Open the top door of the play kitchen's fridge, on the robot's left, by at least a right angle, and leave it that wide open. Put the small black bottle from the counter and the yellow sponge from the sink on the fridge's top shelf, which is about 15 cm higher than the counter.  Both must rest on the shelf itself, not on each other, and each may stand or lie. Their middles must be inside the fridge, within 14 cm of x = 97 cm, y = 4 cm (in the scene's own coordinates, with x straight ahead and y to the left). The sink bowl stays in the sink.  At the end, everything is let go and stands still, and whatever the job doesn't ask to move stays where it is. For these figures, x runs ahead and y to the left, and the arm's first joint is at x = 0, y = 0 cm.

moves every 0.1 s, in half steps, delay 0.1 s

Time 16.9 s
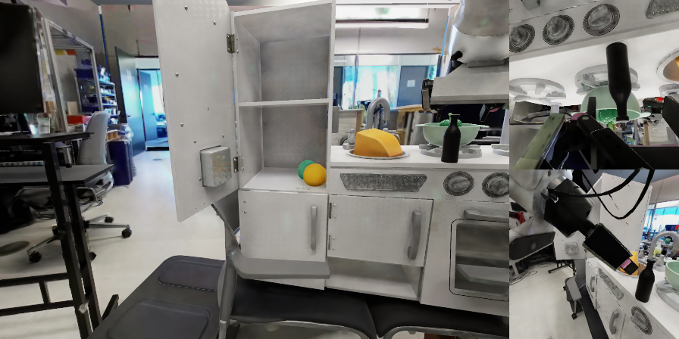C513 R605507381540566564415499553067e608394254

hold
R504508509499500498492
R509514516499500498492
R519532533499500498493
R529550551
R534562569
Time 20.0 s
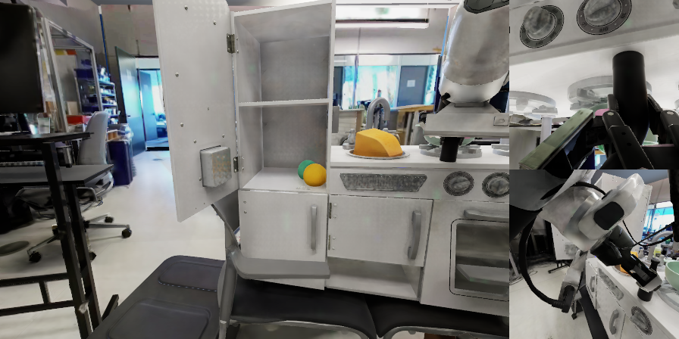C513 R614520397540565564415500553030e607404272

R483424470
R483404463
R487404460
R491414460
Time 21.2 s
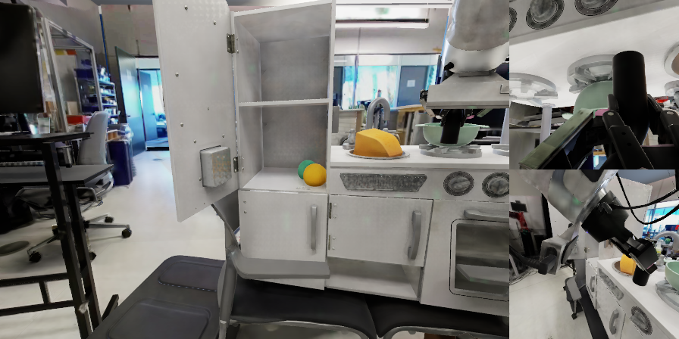C513 R610508393539567564415499552030e608399263

R505482489
R504492495
hold
R501504504
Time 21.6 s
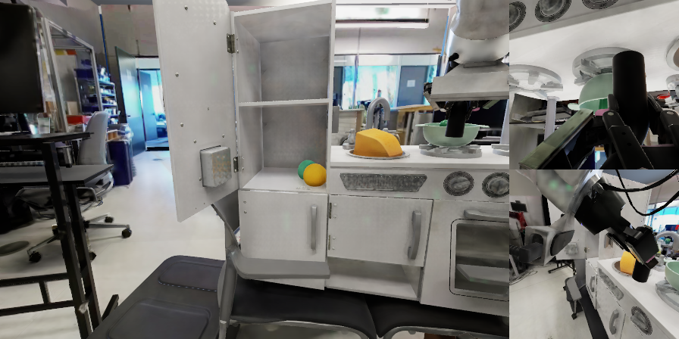C513 R611505391540566564415500553030e608397260

R499506506
R497506507
R497504507
R497504507
R500504507
R500504507
R500502507
R500500507
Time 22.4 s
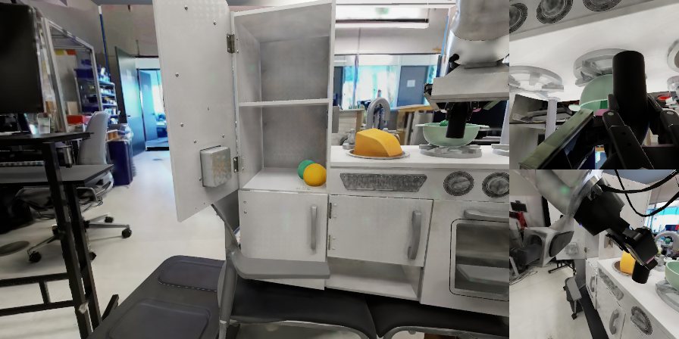C513 R611506391540566564415500553030e608397260

R500498507
R500498507
R501500504
hold
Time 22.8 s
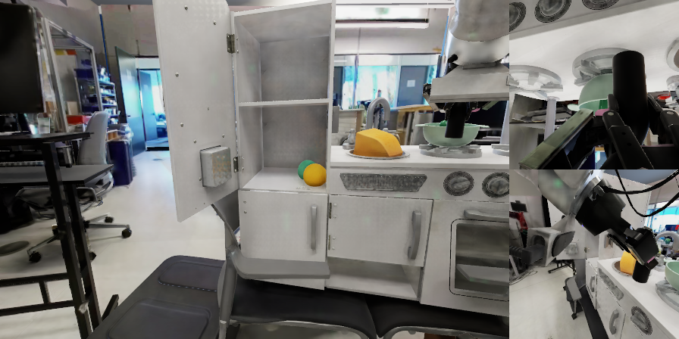C513 R611506392540566564415500553030e608397261

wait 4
R488494497
R475490496500498500490
R447478491500494500490
R421468485500492500490
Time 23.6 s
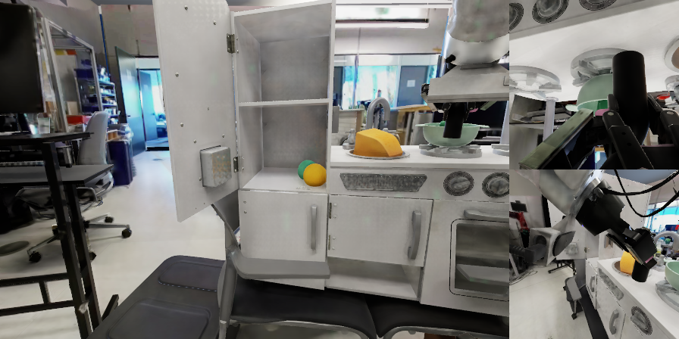C513 R608506392539566564415499552030e607397260

R389450479500490497490
R369436471499488496490
R351426464499486496490
R344422461499484496490
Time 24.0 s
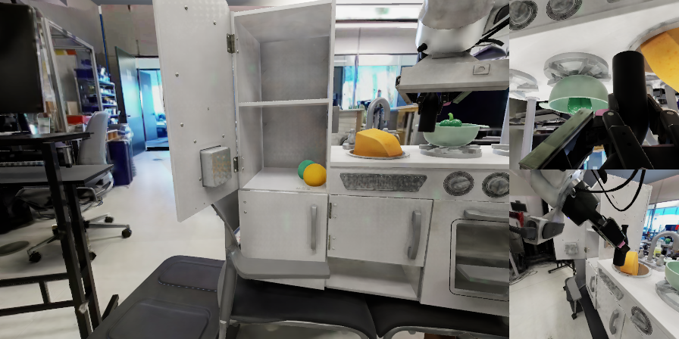C513 R589500390535566566412498548030e604396257

R344422464499482496490
R345424468499482496490
R345430483498480494490
R344434496500478493490
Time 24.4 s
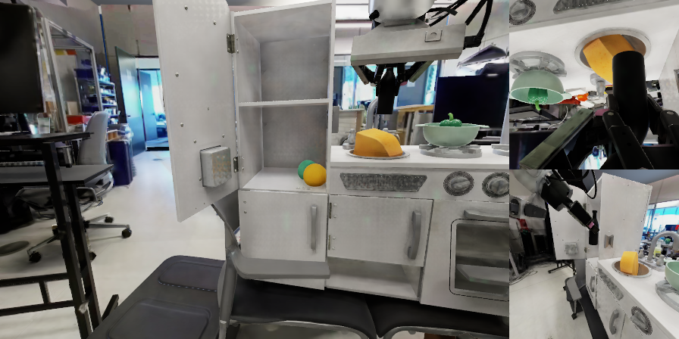C513 R566491386529566569409497541030e601395253

R346444519500474493490
R347456538498470494490
R348470559498468494490
R348478576498464494490
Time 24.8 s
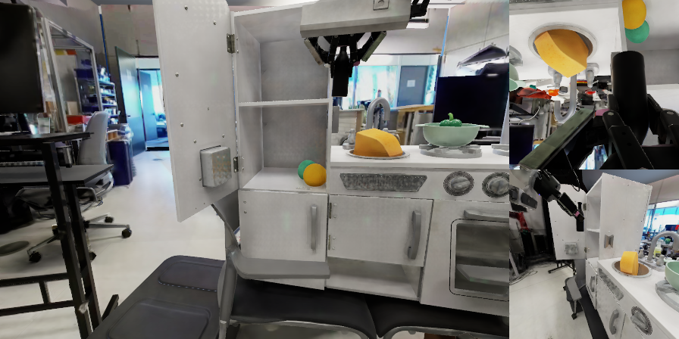C513 R539481388519565573404498526030e596397256

R345482586499462496490
R340484592499460498490
R361486602499466498490
R380490610499470498490
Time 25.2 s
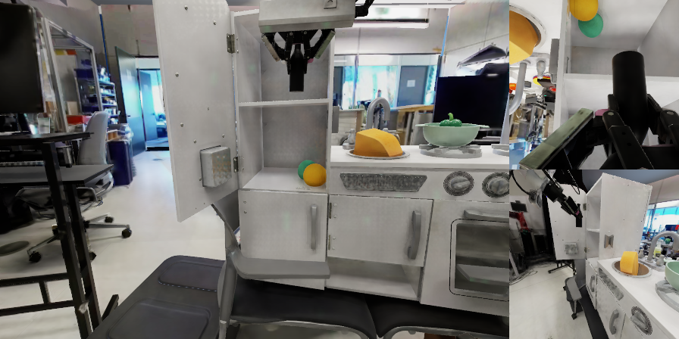C513 R518478398507566575400499510030e589404266

R413496619502478499490
R437502626502482499490
R460506629502488499490
R475508633500492500490
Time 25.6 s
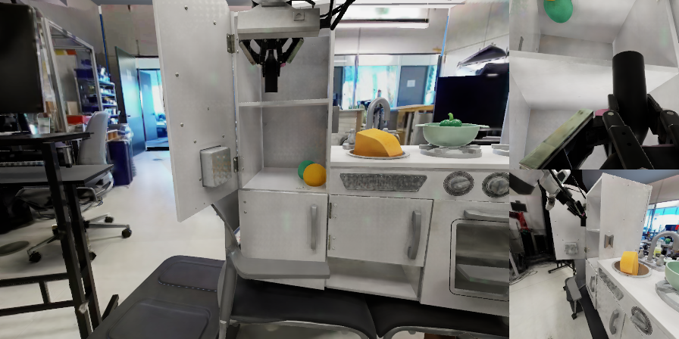C513 R509478413502566575400500502030e583414277

R484506622501494502490
R490506610
R492510582
R493514559
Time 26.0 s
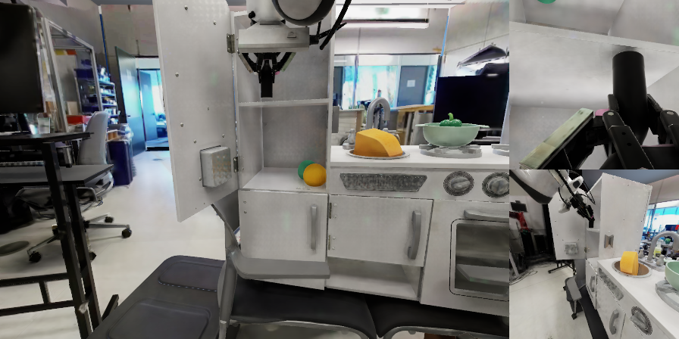C513 R507480427499566575400499500030e580426286

R492516540
R495516528
R498508518
R501508512
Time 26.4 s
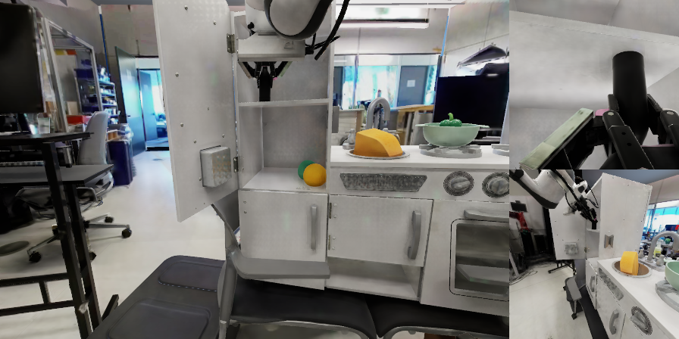C513 R506482432499565576400498500030e578432289

R501508509498498497526
R502508506498498497526
R502508503498498497526
R502506503498498497519
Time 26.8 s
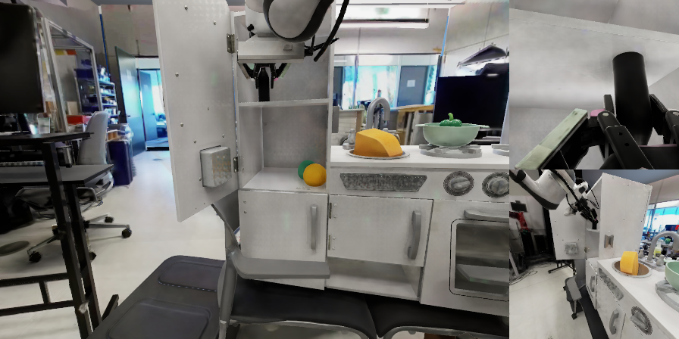C513 R506483432499565576400499500047e578434290

R502500503498500497509
R502496503
R502494503
R501496502
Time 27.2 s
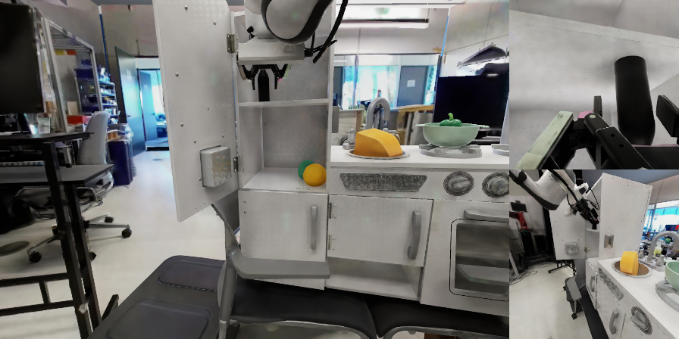C513 R506483433500566575400500499057e578435290

hold
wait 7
R501498487
R500494476
R500488446
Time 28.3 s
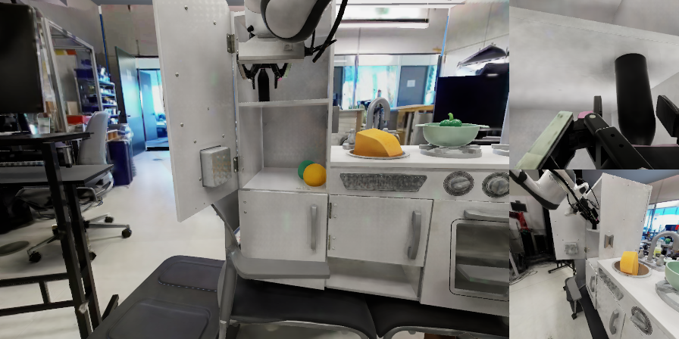C513 R506483433500566575400500499057e578434290

R502480417
R509472385
R520468366502498499500
R559476359500496497526
